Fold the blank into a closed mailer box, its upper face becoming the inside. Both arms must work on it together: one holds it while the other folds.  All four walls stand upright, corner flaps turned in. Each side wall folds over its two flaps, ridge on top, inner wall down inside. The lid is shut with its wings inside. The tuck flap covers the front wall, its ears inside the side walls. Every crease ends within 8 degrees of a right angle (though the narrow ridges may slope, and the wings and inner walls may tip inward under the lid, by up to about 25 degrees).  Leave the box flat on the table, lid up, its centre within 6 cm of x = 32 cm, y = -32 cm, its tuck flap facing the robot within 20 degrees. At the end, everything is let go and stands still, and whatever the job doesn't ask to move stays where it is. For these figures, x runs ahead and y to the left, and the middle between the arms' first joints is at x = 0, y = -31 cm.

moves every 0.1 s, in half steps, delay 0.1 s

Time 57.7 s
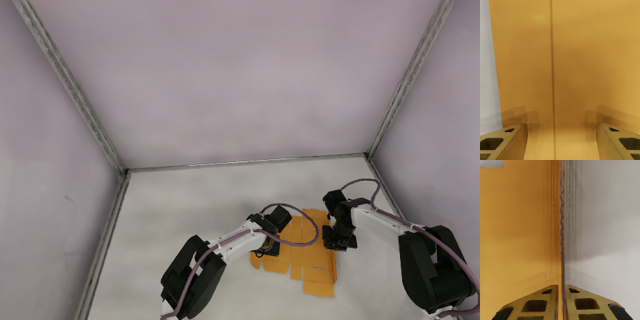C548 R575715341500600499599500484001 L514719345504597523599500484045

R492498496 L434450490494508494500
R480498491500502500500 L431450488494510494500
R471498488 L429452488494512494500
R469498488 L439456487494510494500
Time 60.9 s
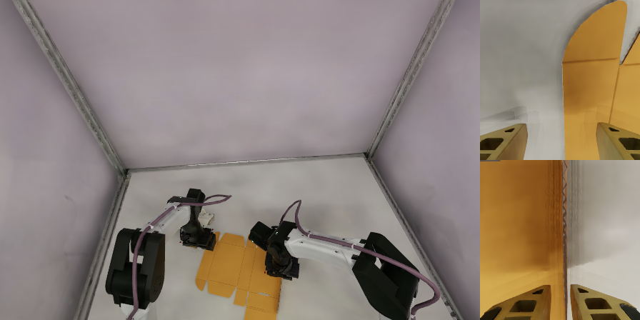C548 R527716320506600496597493476011 L461718345513599494596486476045

R481494517508502508500 L500492504
R487496513506500506500 L500492504
R494498508 L500494504
R498498504502500500521
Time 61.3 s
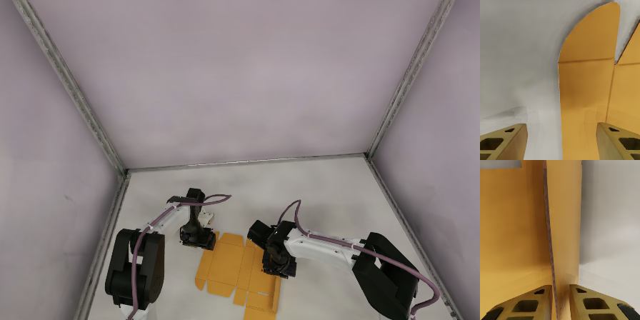C548 R525716322502600498597498475010 L461717346513599494596486476045

R502498500502500500521
R502498500502500500511
hold
R504500498
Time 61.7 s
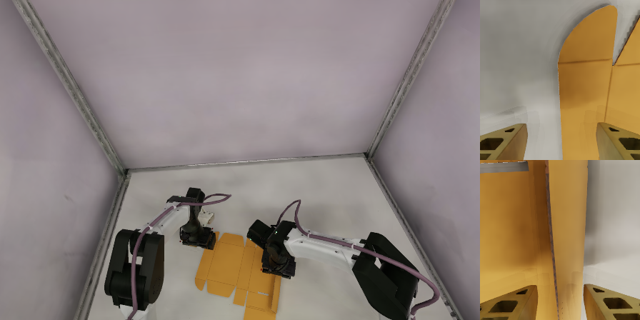C548 R524716322501600499597499475030 L461717346513599495596486475045

R504498496
R508502506486500501500
R509506517474500503500
R511510525462498504500
R523516525454498502500
R528514504460496498500
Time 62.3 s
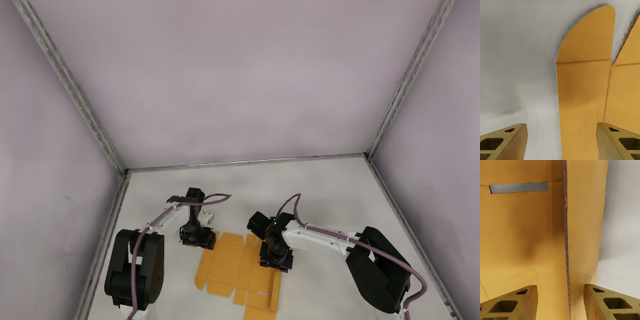C548 R522715326497600494597502474030 L461717346513599495596486476045

R525508483470494496500
R519502473480494497500
R517500477484496497500
R517500481486496495500
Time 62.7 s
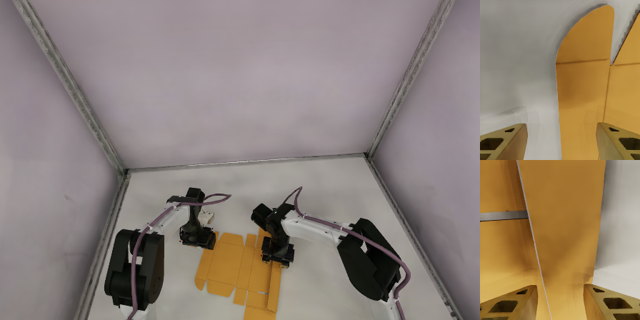C548 R524717329495598483596500474030 L461717346513599495596486476045

R517500481488496495500
R515508485490498495500
R511514491492498496500
R508520496
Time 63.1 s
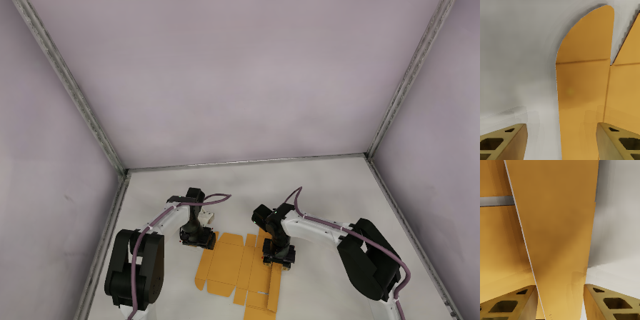C548 R524717327496598479597499476030 L461717346513599495596486476045

R508526496
R506522498
R506522500
R504526500
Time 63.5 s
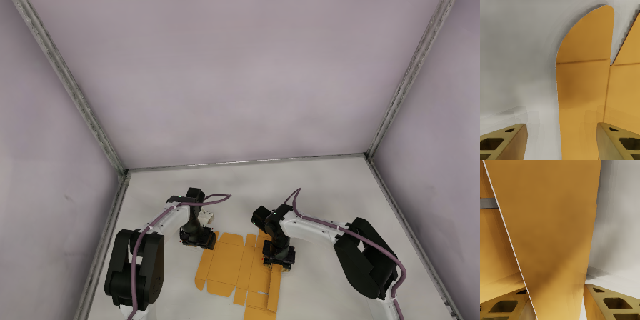C548 R525719327497597477597497477030 L461717346513599495596486476045

R504530500
R504528502
R504524502
R504524502
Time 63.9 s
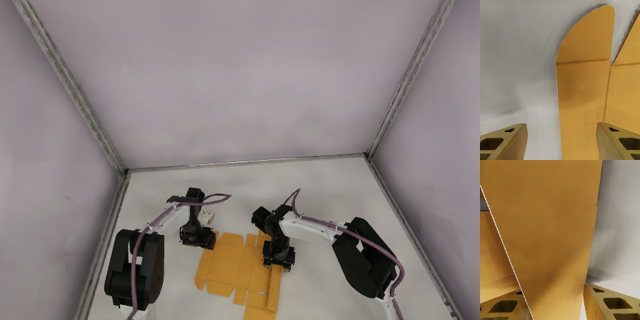C548 R525720326498597476597496477030 L461717346513599495596486476045

R504524502
R504524502
R504524502
R504524502
R504522502
R504522502
R504522502
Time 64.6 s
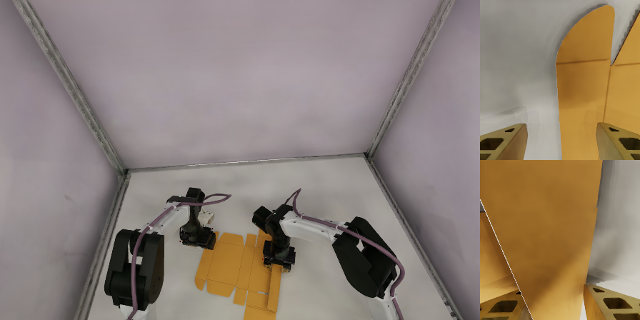C548 R525720326497597475597497476030 L461717346513599495596486476045

R504522502
R504522502
R504522502
R504522502 L506504492502498508500
R504522502 L515508485503498516500
R504522502 L519510477505496522500
R504522502 L526512471507496526500
R504522502 L519514479507496520500
R504522502 L504520492507494514500
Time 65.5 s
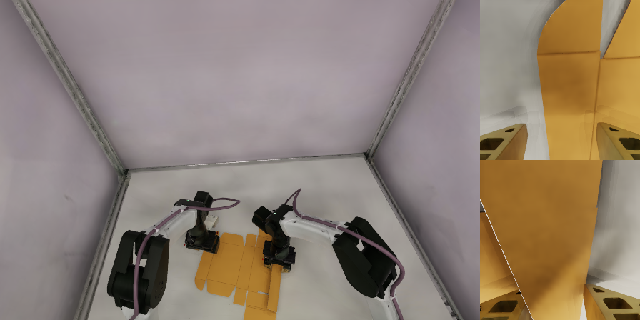C548 R525720326497597475597497476030 L464718343506600496597493476045

R504522502 L494526500505494510500
R504522502 L494530500504496508500
R504522502 L496524498504498506500
R504522502 L496522496
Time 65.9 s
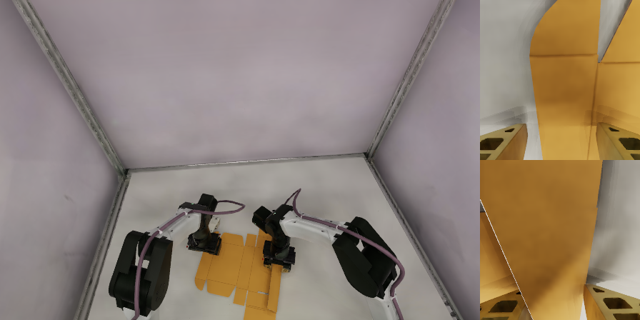C548 R525720326497597475597497476030 L465720343503600499597497478045

R504512500506498500506 L496520492
R502500498508494500506 L498518494
R504498498510494501500 L496516492
R508496500512496499500 L497516490
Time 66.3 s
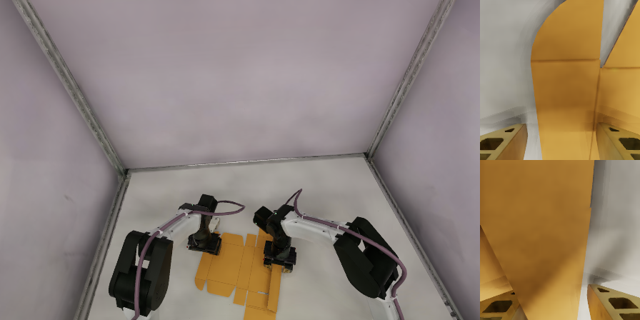C548 R526720326496597476597498476035 L465720343503600500598497478045

R508490498514496499495 L499514490
R510486499514496497495 L498512492
R514482497514498495491 L498512492
R518478495515498491494 L498512492
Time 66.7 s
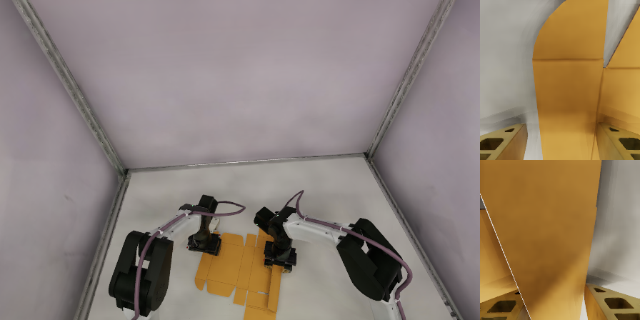C548 R525720326494598479597501477031 L464721343502600500598498479045

R522476495515498491489 L498512492
R524476495515498489493 L499512490
R520470501517500491491 L499512490
R518470503518500493494 L499512490
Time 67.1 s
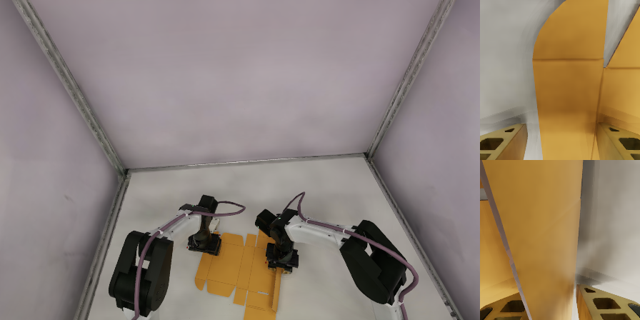C548 R527720325496598481598500478019 L464721343502600500598498479045

R514468503518500495492 L498512492
R510468505518500497495 L498512492
R501468510518502499500 L498512492
R499468510516502499500 L498512492
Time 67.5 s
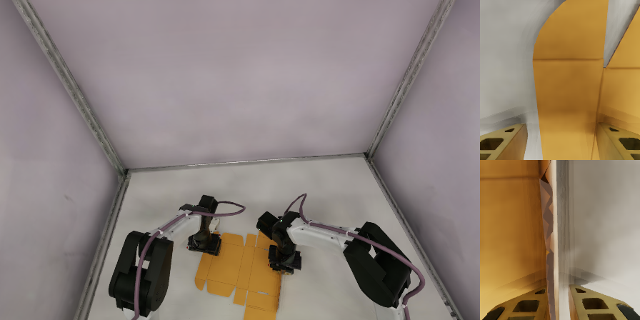C548 R529720324499599483598497479009 L464721343502600500598499479045

R499470512516502499500 L498512492
R499468512514502501500 L498512492
R499468512514502501500 L498512492
R499472510512502501500 L499512490
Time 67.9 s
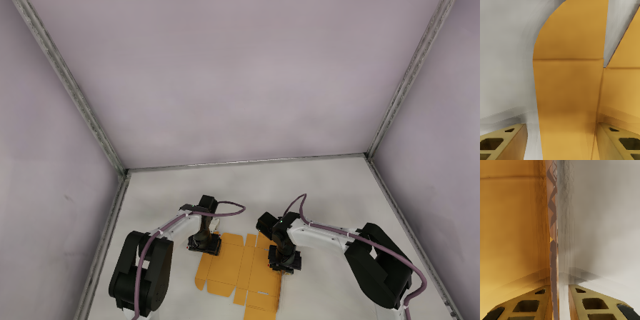C548 R529719324499599486598498479009 L464721343502600500598499479045

R500482506508500500500 L499512490
R500496500 L498512492
L498512492
R502504498 L498512492
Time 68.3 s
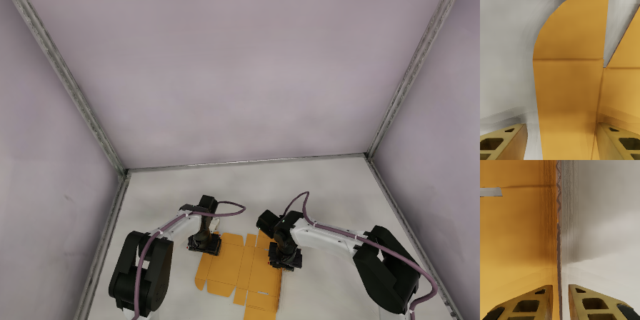C548 R529715326499600491598499478009 L464721343501600501598499479045

R500502498 L498512492
L498512492
L498512492
L498512492
L498512492
L498512492
L498512492
R496512500498500498500 L498512492
R494524500 L498512492
R494524500 L498512492
R494532500 L498512492
R496538502 L498512492
R498538502 L498512492
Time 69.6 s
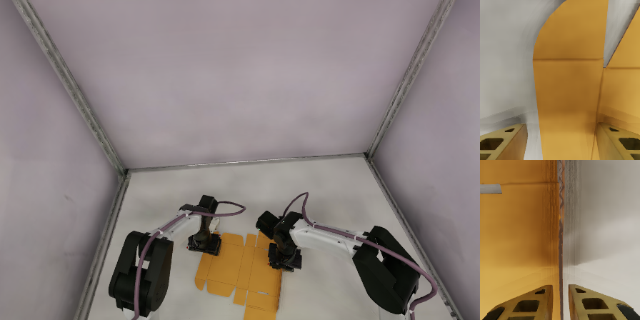C548 R529716325499600491598499479009 L464721343501600501598499479045

R498540502 L498512492
R498538502 L498512492
R496538504 L498512492
R496534502 L498508492493502486500
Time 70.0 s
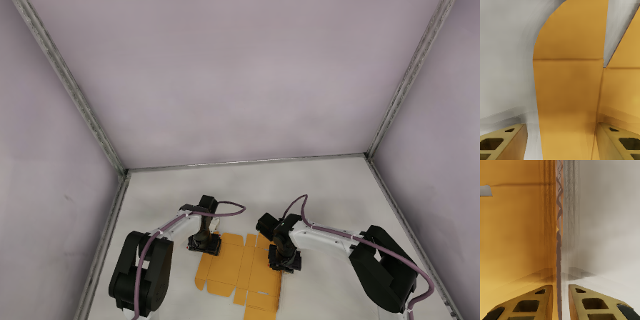C548 R529719325499600491598499479009 L464721343501600501598499479045

R496528502 L501504490488504471500
R498524502 L501504490490504471500
R498524502 L505502490491506477500
R498524502 L505504490493506486500
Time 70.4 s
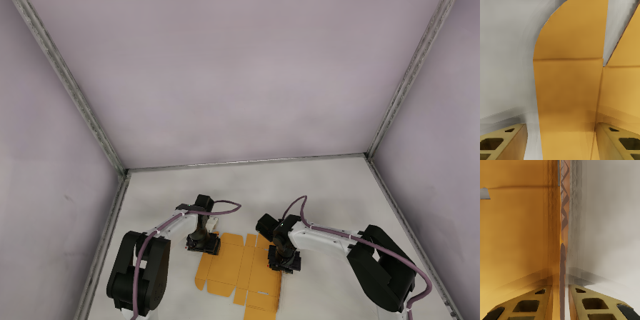C548 R529720325499600491598499479009 L464721343507600499598493479045

R498524502 L505504490493506490500
R500520500 L505504490493504490500
R500520500 L505504490493504490500
R500520500 L504504492493504490500
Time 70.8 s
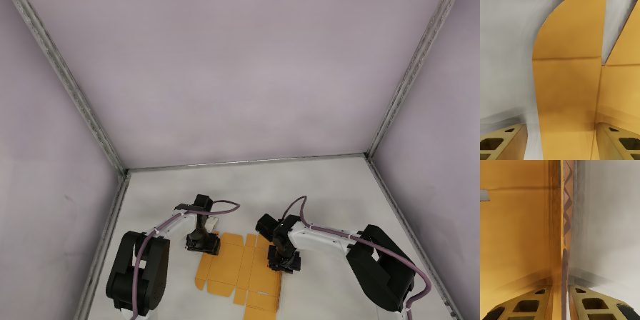C548 R529720325499600491598499479009 L464721343509600499597491478045

R500520500 L505504490493504490500
R500520500 L504504492493504490500
R500520500 L504504492493504490500
R500520500 L505504490493504490500
R500520500 L504504492493502490500
R500520500 L502504492493502490500
R500520500 L504504492494502492500
R500520500 L504506492494502494500
R500520500 L502506492494502494500
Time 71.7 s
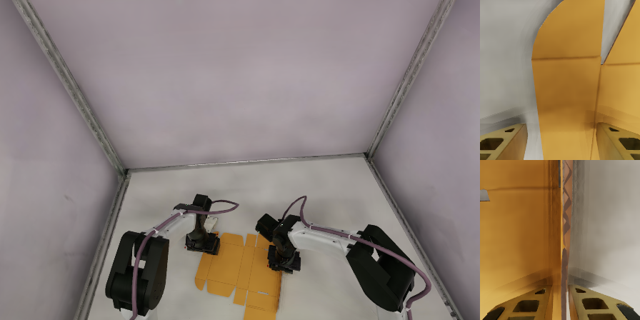C548 R529720325499600491598499478009 L464721343510599498597489478045

R500520500 L504506492494502494500
R500520500 L511504491494502494500
R500520500 L515504489494502494500
R500520500 L521502487494502494500
R500520500 L525502485494502494500
R500520500 L523502487494502496500
R500520500 L523502487
R500520500 L523500487498502504500
R500520500 L519498487499500512500
R500520500 L515496489501498520500
R500520500 L511494491501498522500
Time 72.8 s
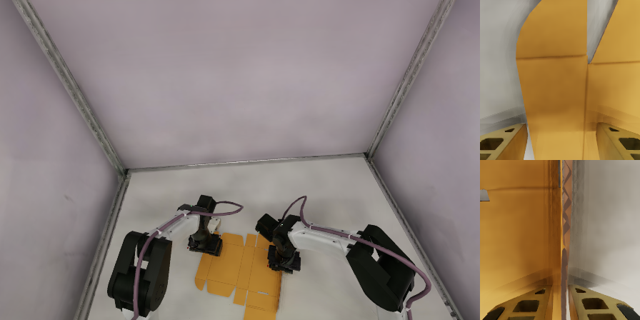C548 R529720325499600491598499478009 L466721342506600499597494476045

R500520500 L508492492501498522500
R500520500 L508490492501498520500
R500520500 L508486492499498514500
R500520500 L508482492498498508500
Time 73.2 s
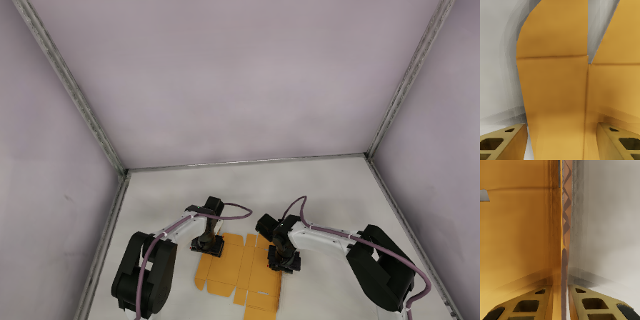C548 R529720325499600491598499478009 L466720342495600502597505477045

R500520500 L508478492494498498500
R500520500 L510472493492500494500
R500520500 L510472493492500492500
R500520500 L510474497496500492500
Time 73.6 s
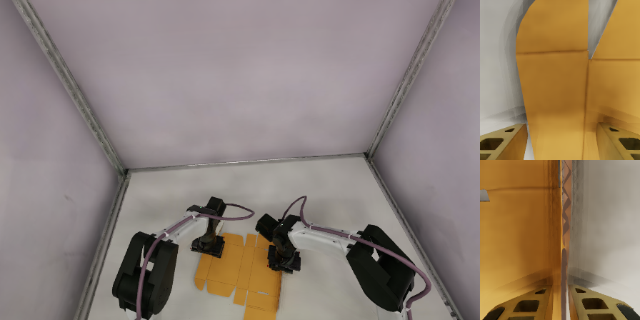C548 R529720325499600491598499478009 L466720342493600502597507477045

R500520500 L510476499496500492500
R500520500 L512478497496500492500
R500520500 L512476497496500492500
R500520500 L512476497496500492500
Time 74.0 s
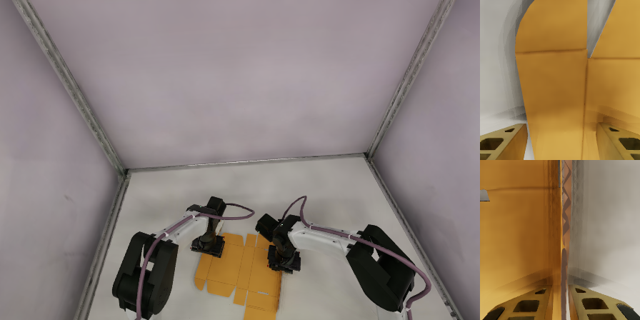C548 R529720325499600491598499478009 L466720342493600501597507477045

R500520500 L512480497496500492500
R500520500 L510484499498500494500
R500520500 L508488498
R500520500 L506490498
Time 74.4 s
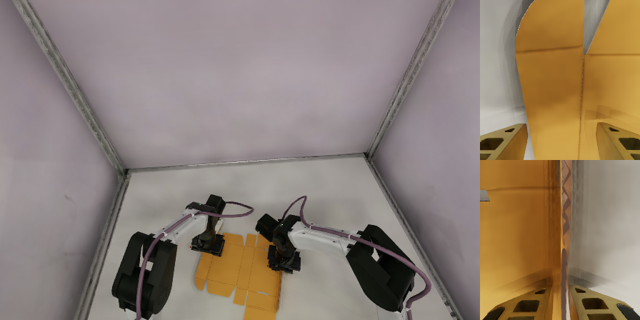C548 R529720325499600491598499478009 L466718341495600499597505477045

R500520500 L506494500
R500520500 L504496500
R500520500
R500520500
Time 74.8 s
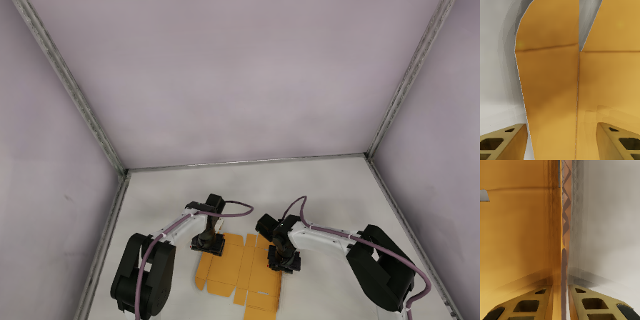C548 R529720325499600491598499478009 L467717341496600499597504477045

R500520500
R500520500 L488500503
R500520500 L476500507
R500520500 L472500500497500486491
R500520500 L474500491494502472491
R500520500 L475500483492502462495
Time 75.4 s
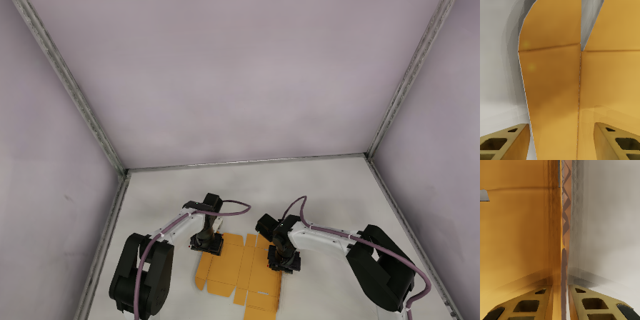C548 R529720325499600491598499478009 L466716341501600498597498478039

R500520500 L479504477492502458500
R500520500 L483506477492504458500
R500520500 L485508479492504456500
R500520500 L487506479494506456500
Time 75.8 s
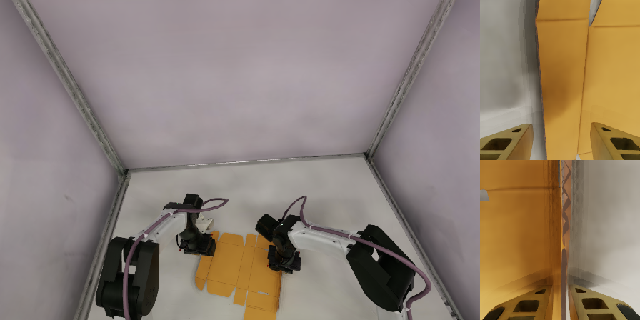C548 R529720325499600491598499478009 L463715338521597493596478481037

R500520500 L487506475493506454500
R500520500 L488508471493506454500
R500520500 L488510467489506453500
R500520500 L488516461485506453500
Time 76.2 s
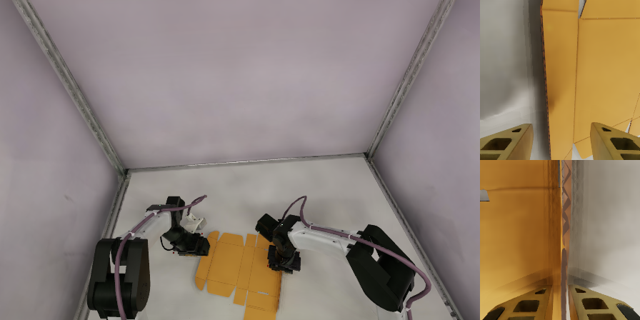C548 R529720325499600491598499478009 L461713337547588491586452481037

R500520500 L488522457483506451500
R500520500 L496532460484506465500
R500520500 L504536466487506479500
R500520500 L508538472491506489500
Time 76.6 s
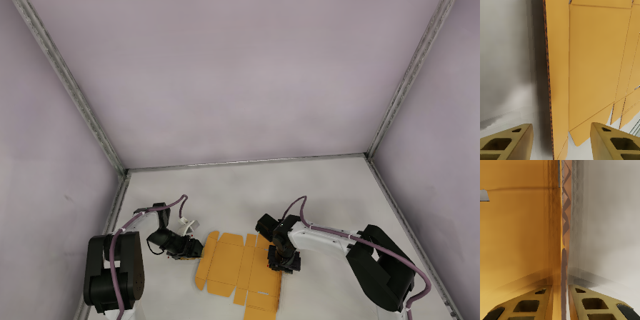C548 R529720325499600491598499478009 L459713335564576489574435483037

R500520500 L503542474490504495500
R500520500 L499544476488504499500
R500520500 L497542480490504501500
R500520500 L497538482492504502500
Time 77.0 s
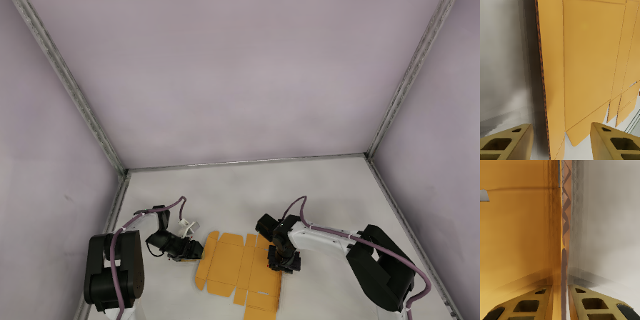C548 R529720325499600491598499478009 L460713334567573488571432483037

R500520500 L497536484492504502500
R500520500 L505536482492504502500
R500520500 L513536479492504502500
R500520500 L519532479494502502500
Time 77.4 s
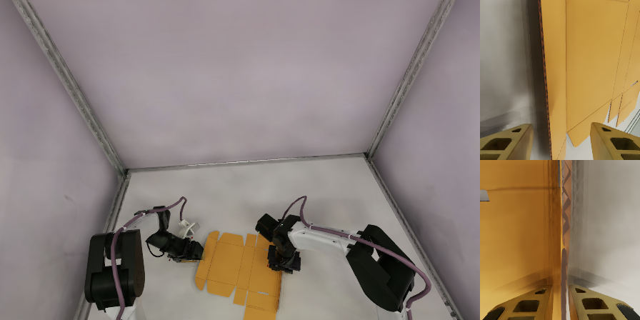C548 R529720325499600491598499478009 L461714333567573486571432484037

R500520500 L517524487
R500520500 L514520493498498502490
R500520500 L512518497498498502490
R500520500 L514518493498498502494
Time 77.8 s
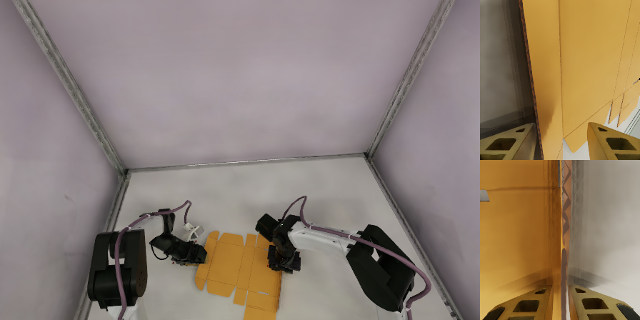C548 R529720325499600491598499478009 L464716331567572484570431483030

R500520500 L514516493
R500520500 L508516494498498504483
R500520500 L502512498498498504483
R500520500 L498512498500498502481
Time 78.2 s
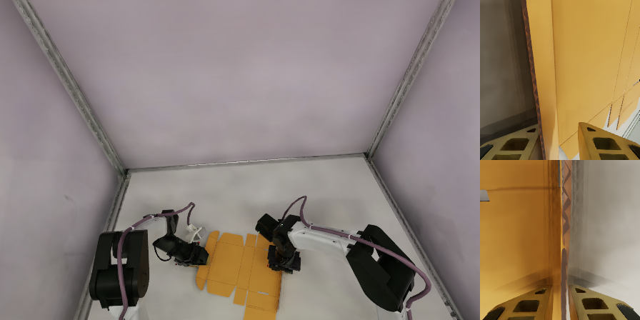C548 R529720325499600491598499478009 L466717330567572483570431483015

R500520500 L496512498500498502489
R498520500 L498510498
R500520500 L500508498
R498520500 L500506500
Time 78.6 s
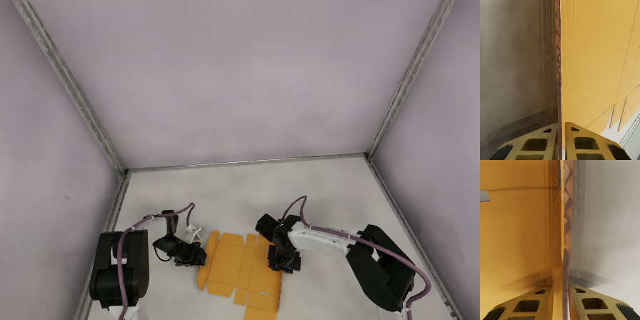C548 R529720325499600491598499478009 L465718330566573484571432485001

R498520500 L500506500
R498520500 L500506500
R498520500 L500506498
R498520500 L500506500
R498520500 L500506500
R498520500 L500506500
R498520500 L500506500
R498520500 L500506498
R498520500 L500506498
R498520500 L500506498
R498520500 L500504498
R498520500 L500506500
R498520500 L500496500502502504500
R498520500 L498488500
R498520500 L498472500501502510500
R498520500 L500458498503502512500
R498520500 L506436498505502518500
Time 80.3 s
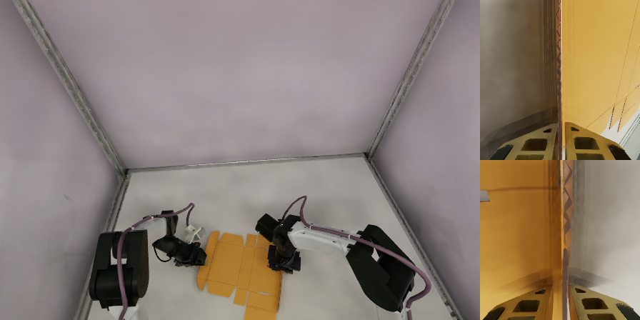C548 R529720325499600491598499478009 L465718330567573484571431485001

R498520500 L510418497505502522500
R498520500 L520404495505502524500
R500520500 L528398494505502524500
R500520500 L538398492507502526500
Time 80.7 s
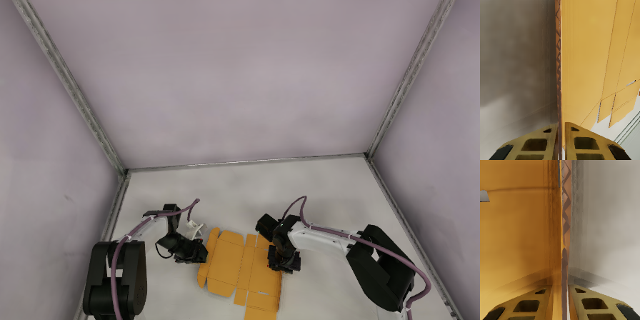C548 R529720325499600491598499478009 L466711330560578486577438484001

R500520500 L545402490507502526500
R500520500 L530428494505500522500
R500520500 L530434492507500526500
R500520500 L531436490506500530500
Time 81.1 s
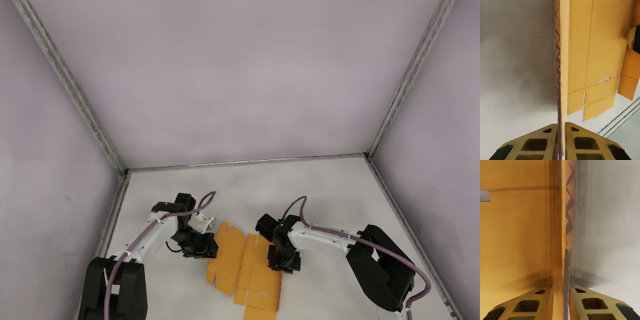C548 R529720325499600491598499478009 L476697328553584487582445482001

R500520500 L523440491507500526500
R500520500 L529438488506498528500
R500520500 L531440486508496530500
R500520500 L545438482508496532500
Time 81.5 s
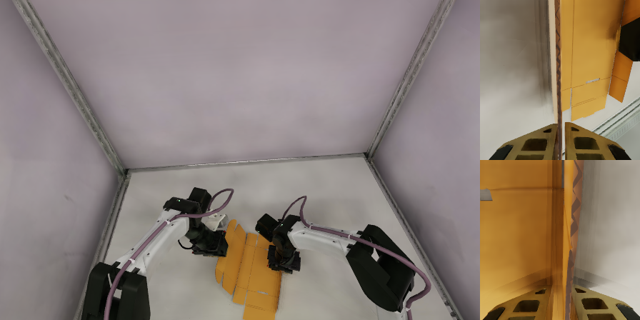C548 R529720325499600491598499478009 L484691327546588488586453480001

R500520500 L545442480508496530500
R500520500 L523456485507494526500
R500520500 L515466489507496524500
R502520500 L510474493507496524500
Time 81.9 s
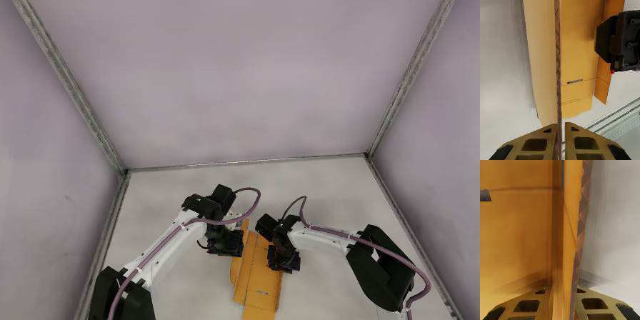C548 R528720325499600491598499478009 L494685325538592490590461480001

R502520500 L514476493507498522500
R504520500 L508482496505500520500
R504520500 L504486498505500518500
R504520500 L502488498505500518500
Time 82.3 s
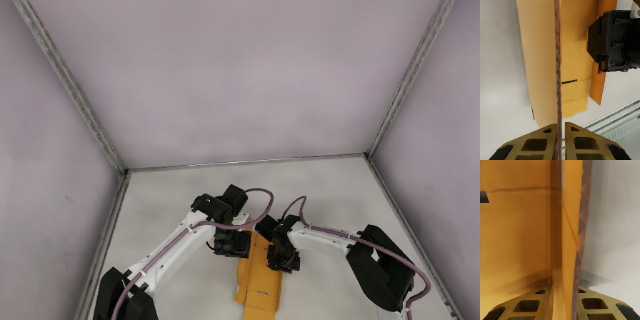C548 R528720325498600491598500478009 L498683323533594491592466480001

R504520500 L504488498505500518500
R504520500 L504486498505500516500
R504520500 L498486500505500516500
R504520500 L498486500503500514500
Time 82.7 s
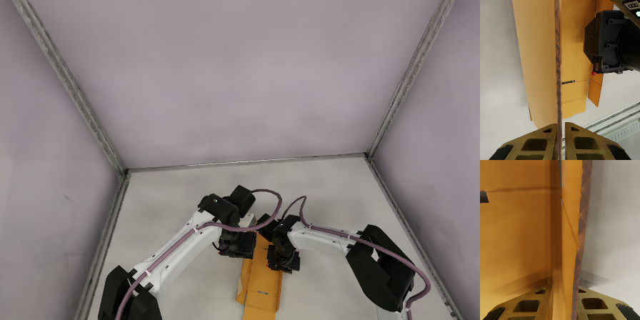C548 R528720325498600491598500478009 L500683323530595492593469480001

R504520500 L500486498503500514500
R504520500 L498486500503500514500
R504520500 L494488500503500512500
R504520498 L488490501503502512500
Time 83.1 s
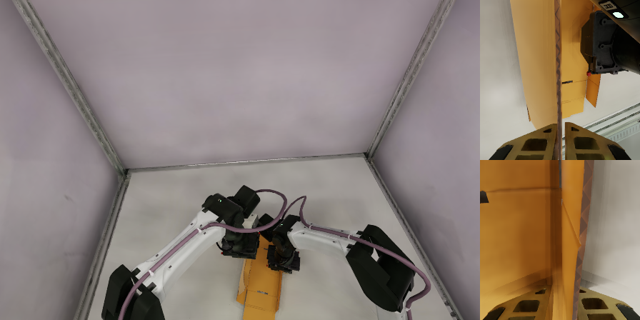C548 R528720325498600491598500478009 L502683323528596492594471480001

R504520500 L488490501503502512500
R504520500 L488490501503502512500
R504520500 L488490501503502512500
R504520500 L490492499504500508500
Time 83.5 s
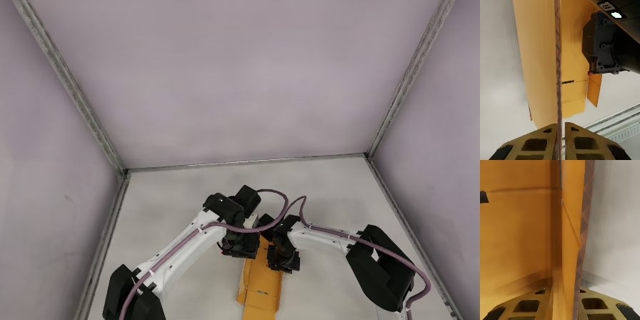C548 R528720325498600491598500478009 L502682323527596493594473480001

R504520500 L492496500502500506500
R504520500 L496498500
R504520500 L498496500
R504520500
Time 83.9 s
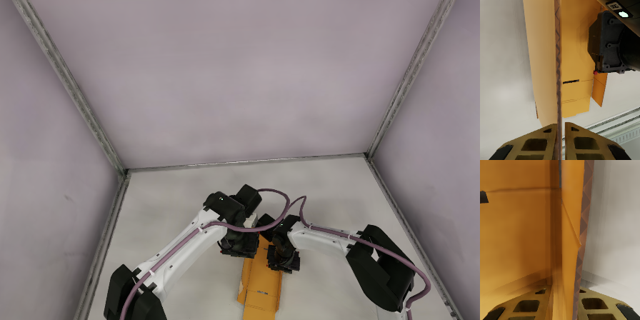C548 R528720325498600491598500478009 L501682323523597494595476480001

R504520498
R504520500
R504520498 L502502498500502498514
R504520500 L502508498500502498512
R504520500 L502508500500500498527
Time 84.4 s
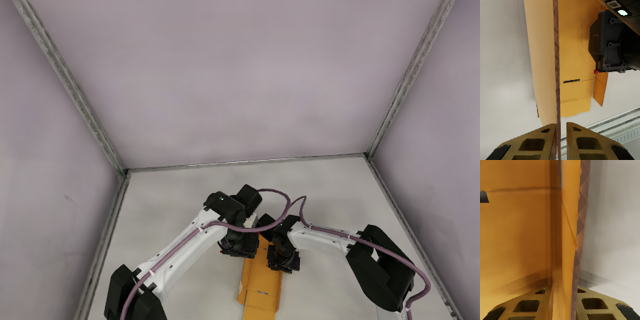C548 R528720325498600491598500478009 L501682322523597493595476479008

R504520500 L498506506500498498518
R504520498 L496506508500496498510
R504520498 L496506508
R504520500 L498506508
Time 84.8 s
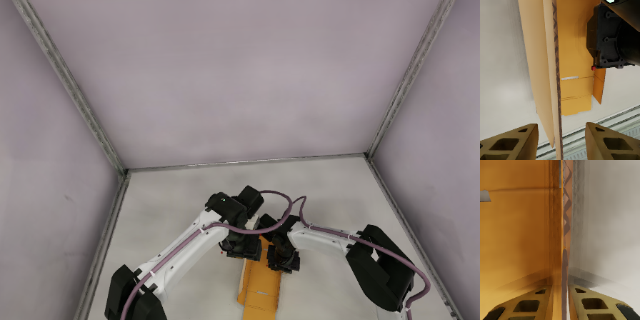C548 R528720325498600491598500478009 L501682322522597493594477477030

R504520498 L498506508
R504520498 L488478505
R504520500 L478450503
R504520500 L482450499
R504508500 L464442492
R502498500 L445444477
